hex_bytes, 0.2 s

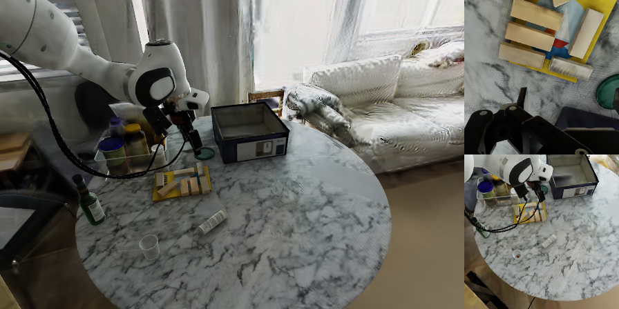R -142 463 710, 10 99 11, -50 -5 86, 89. Camera 602, -1 57 82, 100 2 0

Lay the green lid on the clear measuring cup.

77F90D8837EA7DE70B00F
